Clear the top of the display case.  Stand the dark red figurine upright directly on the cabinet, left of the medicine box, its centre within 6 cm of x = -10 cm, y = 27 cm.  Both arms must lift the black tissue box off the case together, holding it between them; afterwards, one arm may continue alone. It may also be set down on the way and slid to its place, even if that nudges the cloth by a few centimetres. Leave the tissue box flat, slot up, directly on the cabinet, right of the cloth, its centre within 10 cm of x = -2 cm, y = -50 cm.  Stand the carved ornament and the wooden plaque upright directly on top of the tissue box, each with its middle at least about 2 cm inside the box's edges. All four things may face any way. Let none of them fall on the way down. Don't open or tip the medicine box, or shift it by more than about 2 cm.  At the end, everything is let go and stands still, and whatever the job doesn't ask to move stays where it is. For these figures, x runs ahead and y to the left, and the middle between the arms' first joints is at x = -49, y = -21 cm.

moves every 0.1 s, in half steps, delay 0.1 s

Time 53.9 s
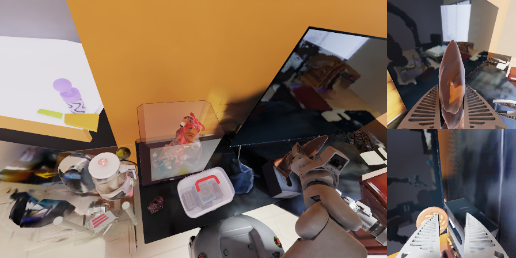C551 R705684326464541584504590458060e743573216 L635613331551538577583499445053e523585214

L552536503
L552536505
L552536507
L552538507
L552538507
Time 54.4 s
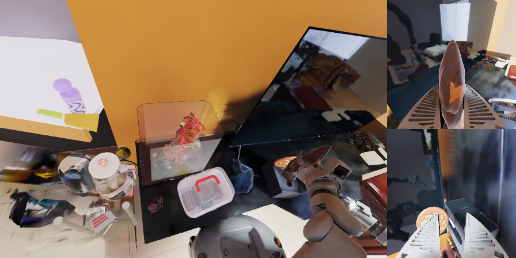C551 R705684326464541584504590458060e743573216 L647623330551538577583499445053e532592217

L552538505
L554538505502502500490
L554538505
L554538505e553522501
L554540503e555522499
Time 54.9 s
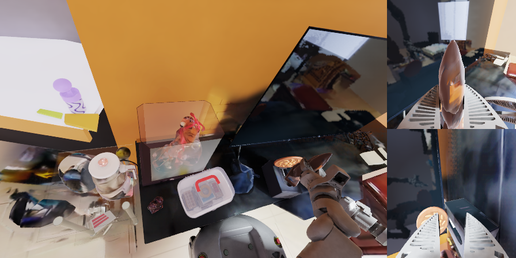C551 R705684326464541584504590458060e743573216 L660635331552538577583500444053e542597221

L555548497
L551552497
L540552505
L533550506
L522530504
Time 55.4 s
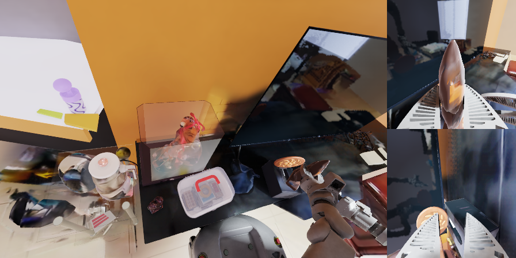C551 R705684326464541584504590458060e743573216 L671651331551538577583499445053e553601222

L516524503
L513526504
L514528502
L514520502
L512510500
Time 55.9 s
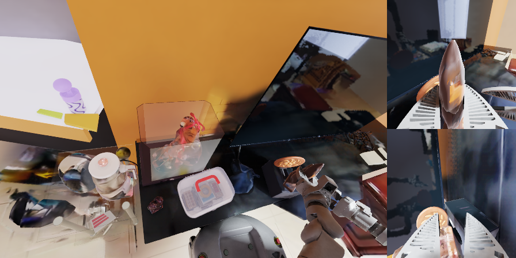C551 R705684326464541584504590458060e743573216 L673659332551538577583499445053e557602224

L510506500
L508506499
L508506499
L508506499
L510504500
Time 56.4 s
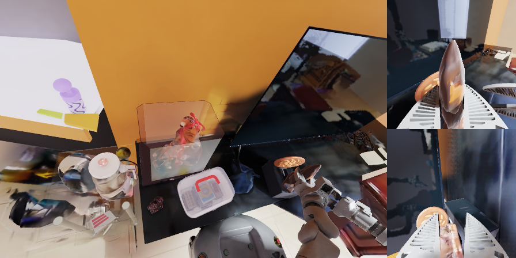C551 R705684326464541584504590458060e743573216 L673662332551538577583499445053e559602224

L510504500
L510504500
L509502497
L507502497
L505502495
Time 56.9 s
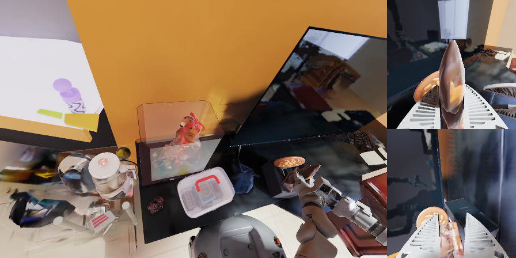C551 R705684326464541584504590458060e743573216 L673663332551537577584499445053e560602225

L505502495
L505502495
L505502495
L505502497
L505502497
L503502496
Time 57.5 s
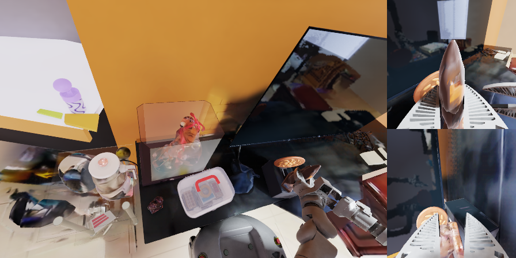C551 R705684326464541584504590458060e743573216 L674663332552537577583500444053e560602225

hold
hold
L502502498500502500520
L502502498500502500520
L498502500500500500515
L495500503
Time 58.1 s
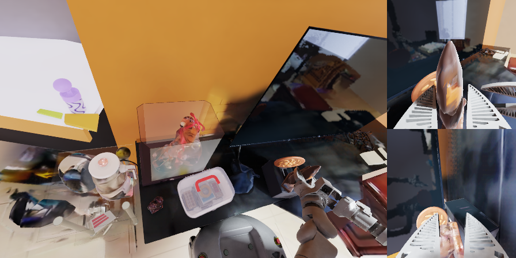C551 R705684326464541584504590458060e743573216 L675663332553537576582500443070e560602225

L495500503
L496500501
hold
L490490488
L482482477
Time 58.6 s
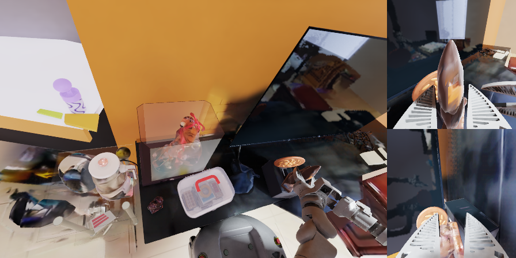C551 R705684326464541584504590458060e743573216 L674662332552537577583500444071e559602224

L472482461
L467478454
L465468445
L462462441
L462458441
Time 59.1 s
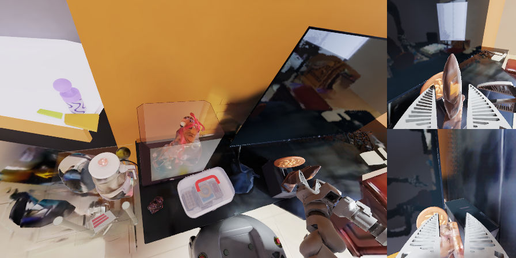C551 R705684326464541584504590458060e743573216 L666652321552536577583500444071e549600215

L462456441
L470466450
L478478462e478488464
L489492480e492494476
L498502487
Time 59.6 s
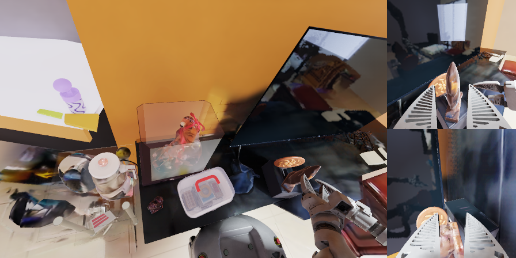C551 R705684326464541584504590458060e743573216 L660643311552537577583500444071e540597207

L501504494
hold
hold
hold
hold
hold
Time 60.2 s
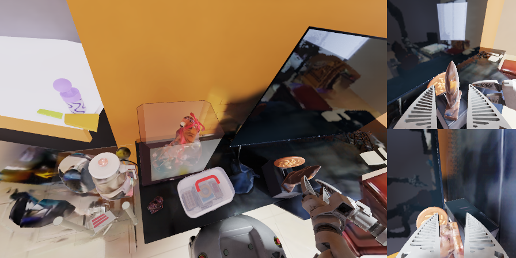C551 R705684326464541584504590458060e743573216 L660644311552537577583500444071e540597206

hold
hold
hold
hold
hold
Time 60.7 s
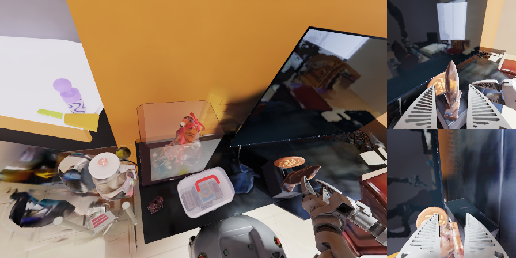C551 R705684326464541584504590458060e743573216 L660644311552537577583500444071e540597206

hold
hold
hold
hold
hold
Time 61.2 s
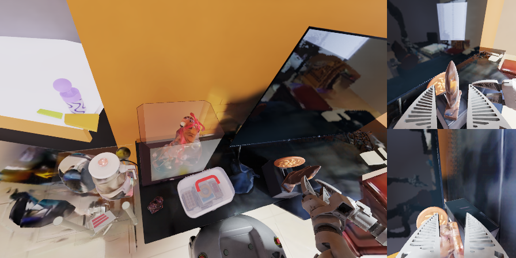C551 R705684326464541584504590458060e743573216 L660644311552537577583500444071e540597206

done
